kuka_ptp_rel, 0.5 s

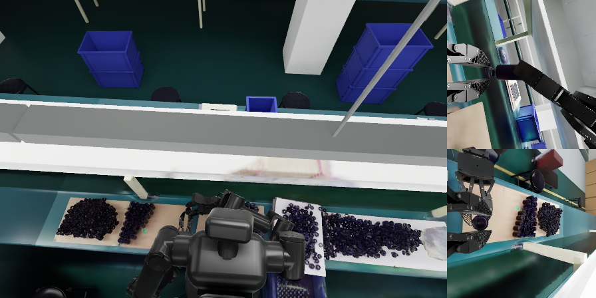R joints -28 -12 65 -114 -8 58 30, 266 227 231, 0 76 -65, 100 0 0, 27. L joints 33 23 -20 -76 -13 -48 41, 260 242 150, 100 2 -2, 1 -97 -26, 22. Camera -102 19 1545, 51 2 -86, 6 -100 1

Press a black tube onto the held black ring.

R: PTP_REL {A1 0.14, A2 -0.15, A3 0.33, A4 1.20, A5 0.01, A6 -1.43, A7 -0.20}
R: GRIP(16.2)
L: GRIP(16.8)
